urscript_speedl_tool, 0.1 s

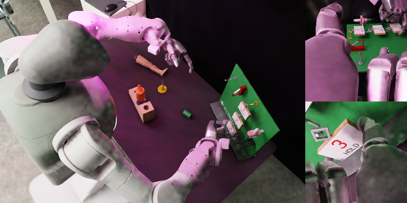R 374 1063 487, 94 10 31, 31 1 -95, 62, tips -56 -61 202, -54 -138 201, -26 -78 97, -6 -81 91, 13 -87 80. L 131 892 699, 9 18 -98, 65 73 20, 84, tips -61 51 195, -65 152 194, -28 80 95, -8 83 91, 11 89 81. Camera 1156, 0 86 51, 100 0 0

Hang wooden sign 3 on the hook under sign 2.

speedl(in_tool([-0.010, 0.001, 0.015, 0.00, 0.00, 0.00]), a=5) # right
rq_move(201) # right
set_thumb([0.000, 0.000, 0.000]) # right
set_index([0.000, 0.000, 0.000]) # right
set_middle([0.000, 0.000, 0.000]) # right
set_ring([0.000, 0.000, 0.000]) # right
set_little([0.000, 0.000, 0.000]) # right
speedl(in_tool([0.000, 0.000, 0.000, 0.00, 0.00, 0.00]), a=5) # left
rq_move(25) # left
set_thumb([0.000, 0.000, 0.000]) # left
set_index([0.000, 0.000, 0.000]) # left
set_middle([0.000, 0.000, 0.000]) # left
set_ring([0.000, 0.000, 0.000]) # left
set_little([0.000, 0.000, 0.000]) # left
